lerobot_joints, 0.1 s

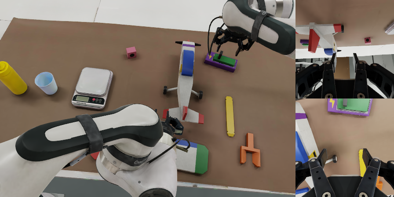R joints 5 14 6 -96 -1 111 25, 623 -272 191, 0 1 -100, -21 -98 -1, 72. L joints -34 -19 -39 -142 62 134 71, 311 -21 203, 82 -3 -57, 6 100 4, 37. Camera -4 8 856, 49 3 -87, 9 -100 2
{"right_j1.pos": 5.2, "right_j2.pos": 14.2, "right_j3.pos": 6.5, "right_j4.pos": -95.8, "right_j5.pos": -1.3, "right_j6.pos": 110.9, "right_j7.pos": 25.0, "right_grip.pos": 83, "left_j1.pos": -34.2, "left_j2.pos": -19.1, "left_j3.pos": -38.6, "left_j4.pos": -142.0, "left_j5.pos": 61.7, "left_j6.pos": 134.0, "left_j7.pos": 71.2, "left_grip.pos": 42}

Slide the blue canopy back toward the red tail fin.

{"right_j1.pos": 5.2, "right_j2.pos": 14.2, "right_j3.pos": 6.5, "right_j4.pos": -95.8, "right_j5.pos": -1.3, "right_j6.pos": 110.9, "right_j7.pos": 25.0, "right_grip.pos": 82, "left_j1.pos": -33.2, "left_j2.pos": -1.8, "left_j3.pos": -45.1, "left_j4.pos": -128.4, "left_j5.pos": 68.9, "left_j6.pos": 124.3, "left_j7.pos": 64.1, "left_grip.pos": 41}
